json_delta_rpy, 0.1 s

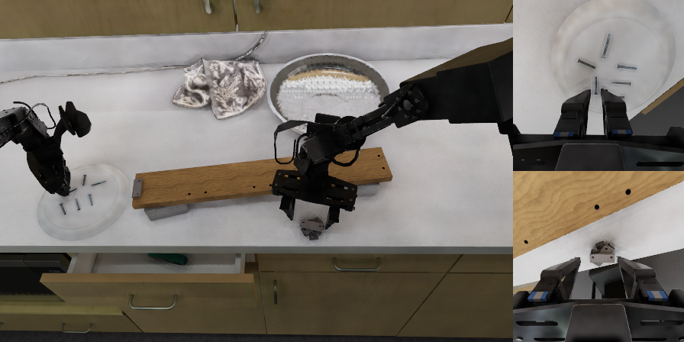R 382 -135 40, 1 1 -100, -40 -92 -1, 65. L 549 386 31, 0 0 -100, -91 -43 0, 16. Camera -6 -18 715, 61 -3 -79, -13 -99 -6

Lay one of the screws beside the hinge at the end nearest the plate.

{"right": {"position": {"x": -0.2, "y": -0.1, "z": -0.5}}}
